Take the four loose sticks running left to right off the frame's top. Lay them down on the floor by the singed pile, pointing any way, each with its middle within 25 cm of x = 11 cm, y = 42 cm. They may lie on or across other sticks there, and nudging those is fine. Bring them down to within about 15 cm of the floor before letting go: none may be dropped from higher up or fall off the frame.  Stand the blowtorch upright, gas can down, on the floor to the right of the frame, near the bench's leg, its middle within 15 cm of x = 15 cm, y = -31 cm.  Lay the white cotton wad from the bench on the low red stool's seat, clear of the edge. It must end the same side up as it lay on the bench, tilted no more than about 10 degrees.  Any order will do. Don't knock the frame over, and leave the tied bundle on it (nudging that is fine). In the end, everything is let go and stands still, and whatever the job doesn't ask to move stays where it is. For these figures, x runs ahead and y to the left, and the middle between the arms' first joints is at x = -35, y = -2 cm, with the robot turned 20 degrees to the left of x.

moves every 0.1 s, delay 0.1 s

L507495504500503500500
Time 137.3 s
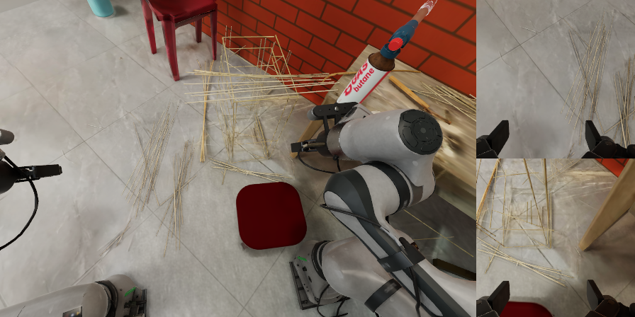C563 R565634336493589545598498518090e614582194 L377634304492589545598499520089e425582161

L514491508501506500500
L530480518501513499500
L539474524501518498500
L548468530501521498500
L549468530501521498500
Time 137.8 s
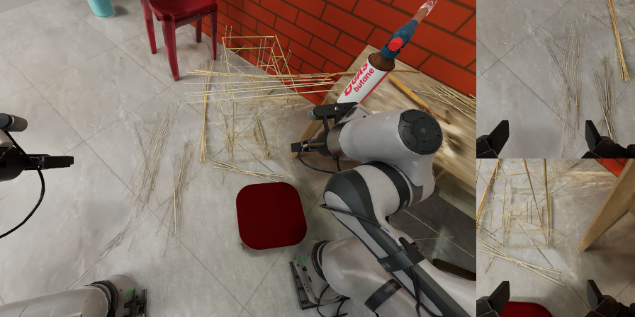C563 R565634336493589545598498518090e614582194 L390625312502588548600498499089e416578163

L551469530501522498500
L551471531501522498500
L552474533502523498500
L553476533502523498500
L553478534502523498500
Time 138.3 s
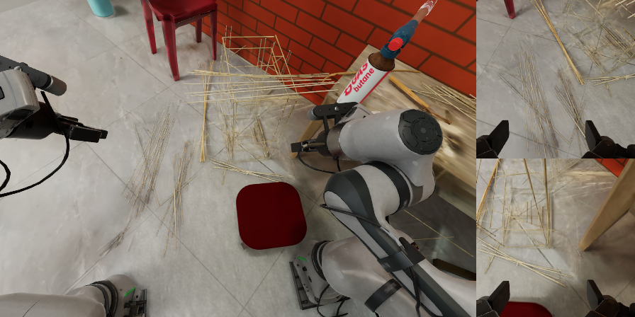C563 R565634336493589545598498518090e614582194 L417610328524586545591497459089e402566179

L554481534502523498500
L556485534501523498500
L555487534501523498500
L555489535501523498500
L556491536502523498500
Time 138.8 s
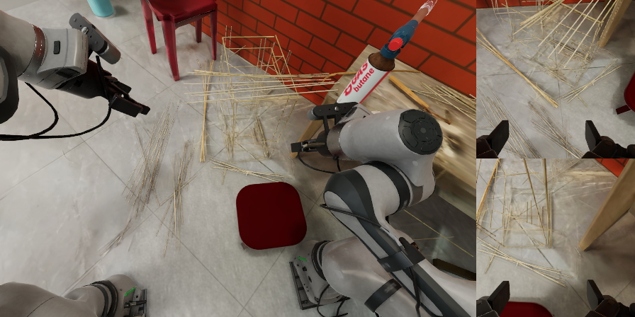C563 R565634336493589545598498518090e614582194 L446603346543584534566497425089e398557204

L556495535502523498500
L555497534501522498500
L549500531501520499500
L544500528501518499500
L534500521501514499500
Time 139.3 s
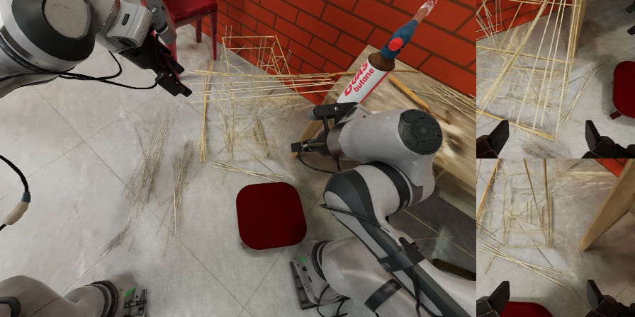C563 R565634336493589545598498518090e614582194 L474602363555582517532499405089e409556233

L527499518501511499500
L518499512500507499500
L513499508500505499500
L505499503
hold
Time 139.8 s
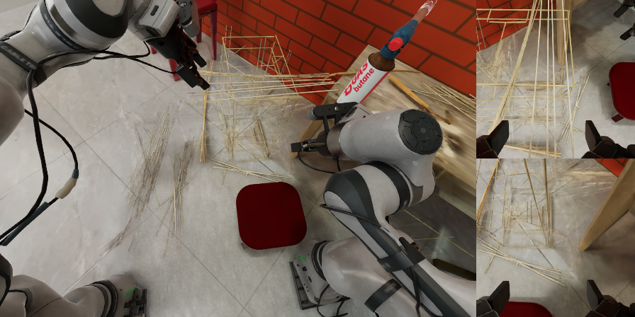C563 R565634336493589545598498518090e614582194 L485603370558581510517500401089e416559247

hold
hold
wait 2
L506508500500500501500
L512516500499500503500
L518526502500500504500
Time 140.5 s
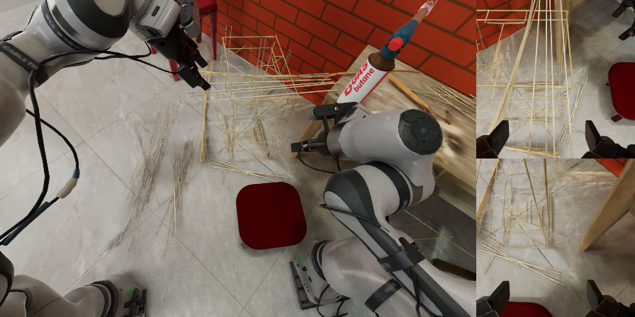C563 R565634336493589545598498518090e614582194 L486604370558581509516499401089e417560248

L520528504500499505500
L518526504500499503500
L516522503
L510517503
L508513502
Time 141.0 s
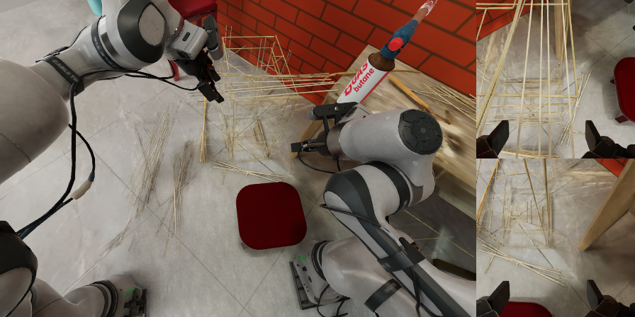C563 R565634336493589545598498518090e614582194 L495617371553584508517499401089e421561251

L504505502
L502501502
hold
hold
hold
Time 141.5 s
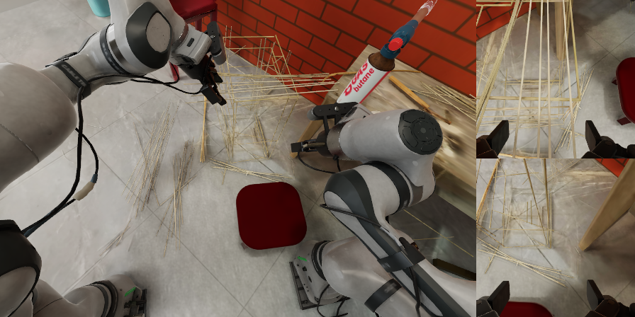C563 R565634336493589545598498518090e614582194 L496619371554584509517499401089e421562251

hold
L500500500500500500460
L500501500500500500460
L500500500500500500460
L500500500500500500460
L500500500500500500460
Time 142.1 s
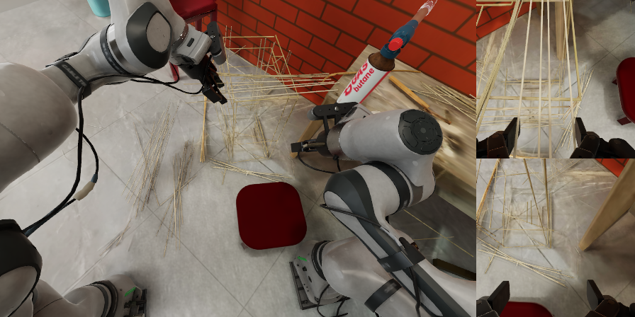C563 R565634336493589545598498518090e614582194 L496619371553584509517499401063e421562251

L501500500500500500460
L501500500500500500460
L500500500500500500461
L500500500500500500471
L500500500500500500480
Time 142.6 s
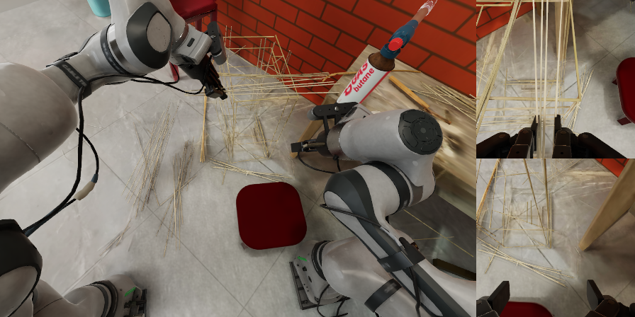C563 R565634336493589545598498518090e614582194 L496619371553584509517499401016e421562251

L500500500500500500490
L500500500500500500494
L500495499500500500494
L500490498500500500494
L499481496
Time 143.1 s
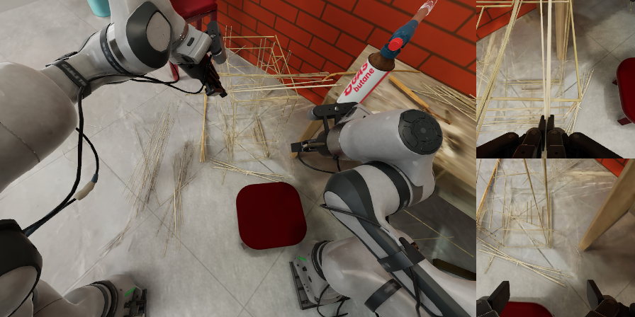C563 R565634336493589545598498518090e614582194 L496618371554584509517500401006e421562251

L497476494
L493471494
L490470493
L478474494
L468480494
